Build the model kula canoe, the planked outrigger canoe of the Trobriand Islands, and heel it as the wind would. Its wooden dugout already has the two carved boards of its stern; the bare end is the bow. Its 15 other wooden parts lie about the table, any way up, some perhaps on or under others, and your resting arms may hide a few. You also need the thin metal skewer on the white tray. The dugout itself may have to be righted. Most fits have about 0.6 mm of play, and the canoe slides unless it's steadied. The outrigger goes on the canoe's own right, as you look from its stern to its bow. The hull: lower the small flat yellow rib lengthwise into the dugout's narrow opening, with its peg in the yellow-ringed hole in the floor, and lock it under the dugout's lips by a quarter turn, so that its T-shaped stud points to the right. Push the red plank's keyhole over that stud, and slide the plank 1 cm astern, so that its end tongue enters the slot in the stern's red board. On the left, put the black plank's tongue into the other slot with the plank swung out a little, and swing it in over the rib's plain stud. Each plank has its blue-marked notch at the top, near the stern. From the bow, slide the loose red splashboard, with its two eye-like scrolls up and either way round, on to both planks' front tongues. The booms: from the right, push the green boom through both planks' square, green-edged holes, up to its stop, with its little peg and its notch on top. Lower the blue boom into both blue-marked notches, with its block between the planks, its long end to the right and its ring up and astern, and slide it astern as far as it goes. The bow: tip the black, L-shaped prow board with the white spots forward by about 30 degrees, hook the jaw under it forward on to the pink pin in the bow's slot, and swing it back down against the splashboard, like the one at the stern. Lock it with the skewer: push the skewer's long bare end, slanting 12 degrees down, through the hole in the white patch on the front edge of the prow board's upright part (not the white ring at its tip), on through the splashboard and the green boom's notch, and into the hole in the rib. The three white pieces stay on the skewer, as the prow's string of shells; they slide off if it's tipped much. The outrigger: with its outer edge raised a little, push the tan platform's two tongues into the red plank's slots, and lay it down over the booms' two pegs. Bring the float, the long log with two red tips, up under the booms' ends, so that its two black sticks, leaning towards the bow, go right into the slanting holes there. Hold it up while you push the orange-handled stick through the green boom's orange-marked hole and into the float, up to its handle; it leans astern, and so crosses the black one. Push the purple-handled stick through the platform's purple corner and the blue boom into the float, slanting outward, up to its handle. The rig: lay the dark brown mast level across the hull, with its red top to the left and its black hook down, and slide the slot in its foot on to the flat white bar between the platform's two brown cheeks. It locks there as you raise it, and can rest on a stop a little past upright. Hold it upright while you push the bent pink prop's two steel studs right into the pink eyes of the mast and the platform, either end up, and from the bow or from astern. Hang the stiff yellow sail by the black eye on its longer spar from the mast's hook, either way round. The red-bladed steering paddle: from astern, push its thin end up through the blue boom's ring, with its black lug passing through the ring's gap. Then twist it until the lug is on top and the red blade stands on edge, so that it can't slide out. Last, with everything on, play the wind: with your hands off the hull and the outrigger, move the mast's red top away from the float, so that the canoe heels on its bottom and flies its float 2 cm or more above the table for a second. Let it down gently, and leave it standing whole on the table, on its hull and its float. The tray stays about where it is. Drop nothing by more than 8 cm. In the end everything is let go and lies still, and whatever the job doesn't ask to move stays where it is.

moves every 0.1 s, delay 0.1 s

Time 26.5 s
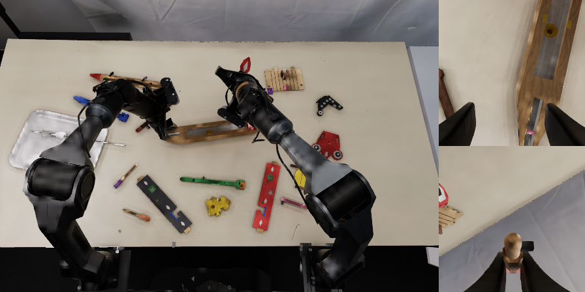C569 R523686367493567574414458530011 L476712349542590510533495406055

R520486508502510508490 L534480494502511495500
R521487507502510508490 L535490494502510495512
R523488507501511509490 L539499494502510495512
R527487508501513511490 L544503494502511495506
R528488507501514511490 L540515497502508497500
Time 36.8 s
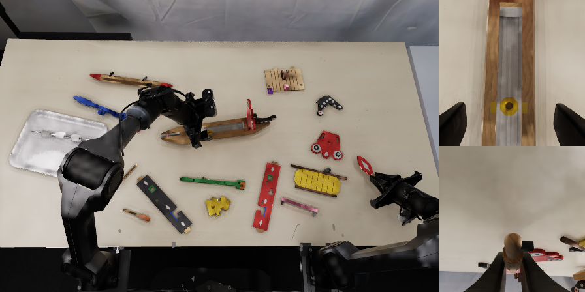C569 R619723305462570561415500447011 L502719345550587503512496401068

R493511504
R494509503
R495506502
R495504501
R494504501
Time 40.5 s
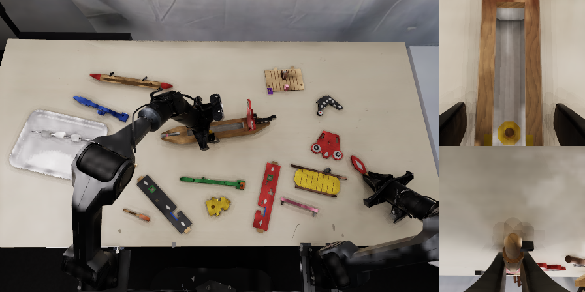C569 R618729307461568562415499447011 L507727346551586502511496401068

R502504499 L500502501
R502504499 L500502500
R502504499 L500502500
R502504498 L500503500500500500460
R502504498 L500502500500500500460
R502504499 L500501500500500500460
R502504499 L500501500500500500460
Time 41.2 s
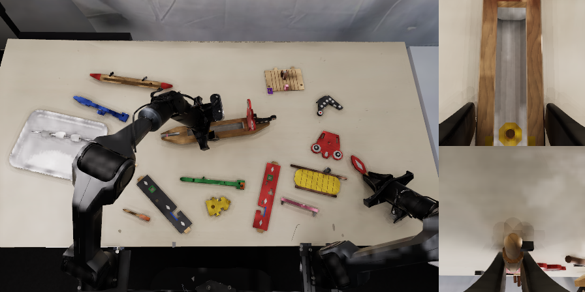C569 R618729307461568562415499447011 L507727346551586502511496401054

R502504499 L500501500500500500460
R502504498 L500489500
R502504498 L500477499
R502504499 L500478499
R502504499 L500480500
R502504499 L501483500
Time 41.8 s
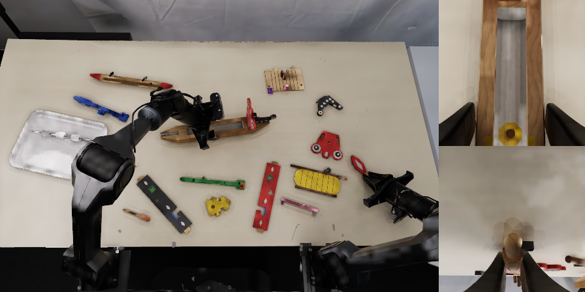C569 R618729307461568562415499447011 L507726346550587502511496401054

R502504498 L501486501
R502504498 L501486501
R502504499 L501488501
R502504499 L500492500
R502504499 L500497500
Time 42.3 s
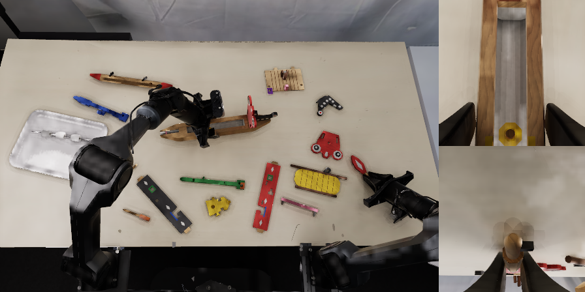C569 R618729307461568562415499447011 L507722346551586503511497401054

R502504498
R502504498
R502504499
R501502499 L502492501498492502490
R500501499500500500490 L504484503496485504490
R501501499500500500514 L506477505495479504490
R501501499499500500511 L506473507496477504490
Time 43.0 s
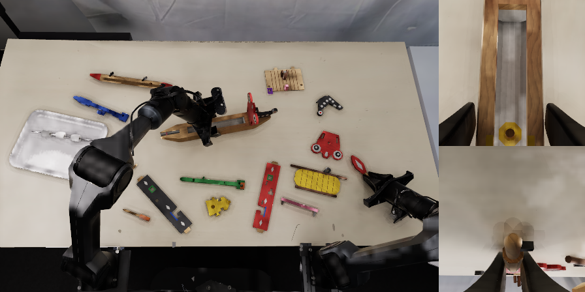C569 R618729308461568562415499447012 L508719347548587506521495402045

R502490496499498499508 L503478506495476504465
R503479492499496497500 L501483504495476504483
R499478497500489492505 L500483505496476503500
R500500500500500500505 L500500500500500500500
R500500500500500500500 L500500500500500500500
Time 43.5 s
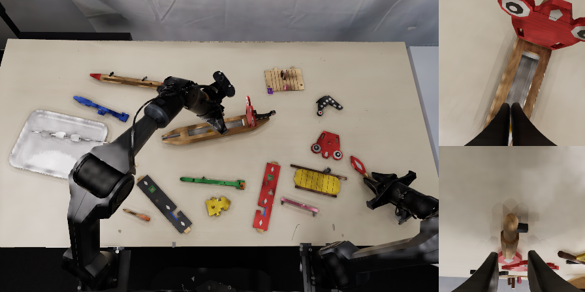C569 R618727306460571558418501443024 L510707350542589516550492414000

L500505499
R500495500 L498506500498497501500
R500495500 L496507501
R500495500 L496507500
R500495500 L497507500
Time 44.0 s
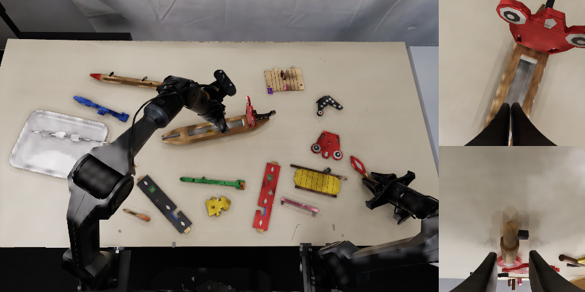C569 R618728306460571559417500444025 L511706350543589516549492413000

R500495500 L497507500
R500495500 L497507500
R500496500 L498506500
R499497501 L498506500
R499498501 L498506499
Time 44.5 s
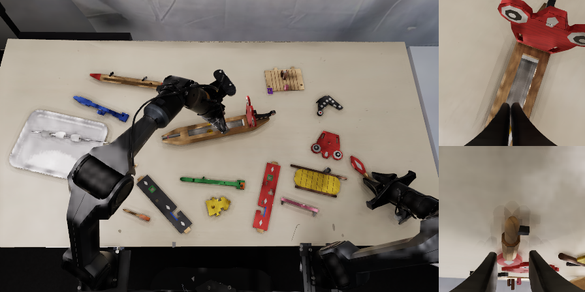C569 R618728306461571558418501443025 L510706351543589517549493413000

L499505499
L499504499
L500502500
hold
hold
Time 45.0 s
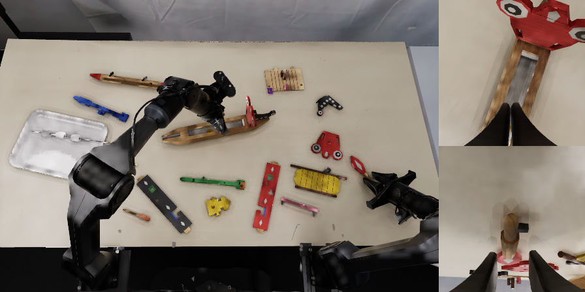C569 R618727306460571558418501443025 L510707350542589516549492413000

hold
hold
R506490490500500500540 L494509499501507499530
R510482483500500500540 L489517497501512499530
R511482483500500500528 L490516497501512499520
R507490489499500500509 L490515498502512498533
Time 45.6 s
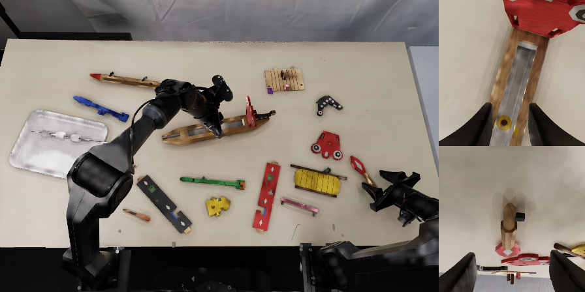C569 R619724303460570559418501443063 L508711349542590512542492410028

R504496495 L491514498503511497531
R503499498 L491514498503511497517
R503499499 L495508500502508497500
R503499499 L496505501502506497510
R504499499 L497505500502505497510
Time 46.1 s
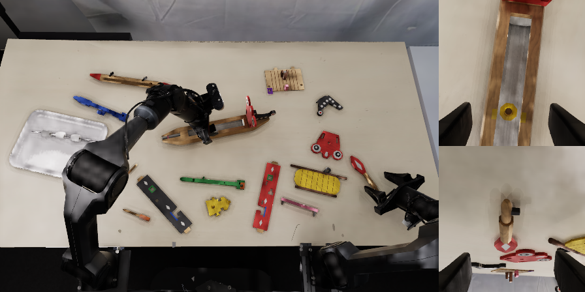C569 R620722301459571558418500443068 L504717347545589507528493404062

R503500499 L496506499502505497505
L496505500502504497500
L496504501502504497500
L496504501502504498500
L497504500502504498500
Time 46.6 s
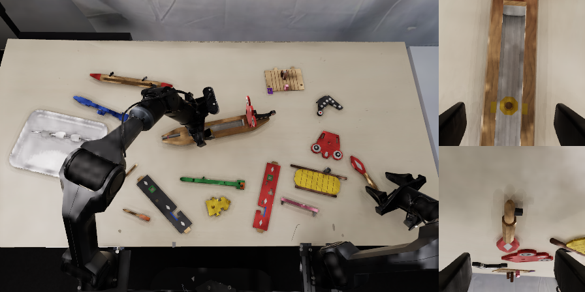C569 R621722301460571558418500443068 L502719346548588505521494403069

L499503500502502498500
hold
L501499502
L501498502
L501498502
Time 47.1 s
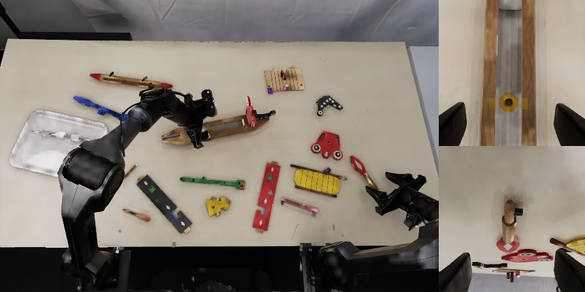C569 R621722301460571558418500443068 L501721345548587505518495402069

L501498502
hold
hold
hold
L508507501
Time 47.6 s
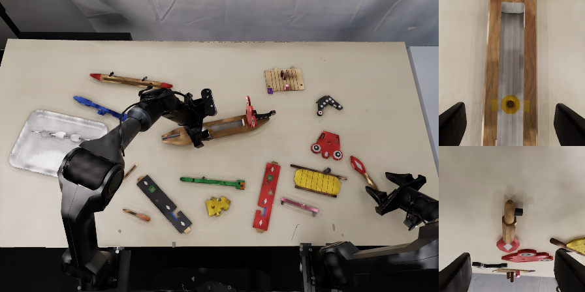C569 R621722301460571558418500443068 L501720346549587506519496402069

L516514502500501499500
L517518503
L518517503
L514511503
L511507503
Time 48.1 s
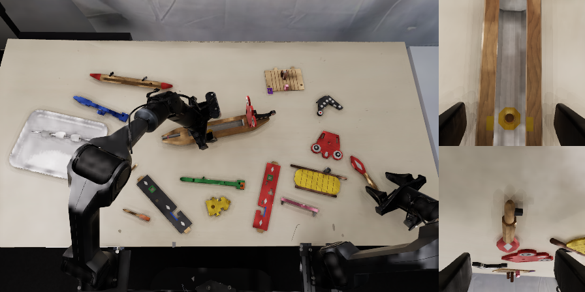C569 R621722301460571558418500443068 L505727346550587505519494402069

L508502502
L507500502
L506498502
L505498501
L505498501
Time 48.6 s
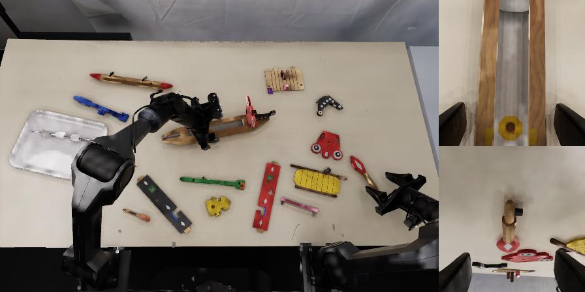C569 R621722301460571558418500443068 L506728347550587505519495402069

L505498501
L504498501501501500460
L502499500501501500460
L501500500500501500460
L500500500500501500460
L500500500500500500460
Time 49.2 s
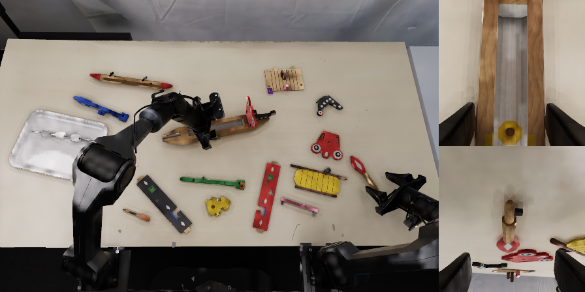C569 R621722301460571558418500443068 L507728347550586506518496402054

L500500499500500500460
L500488499
L499476499
L499478499
L500480501
L500484502
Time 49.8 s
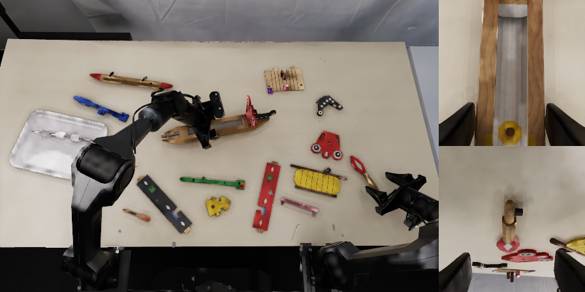C569 R621722301460571558418500443068 L507726347549587505518495402054

L500487501
L500488501
L500488501
L500490501
L500493501
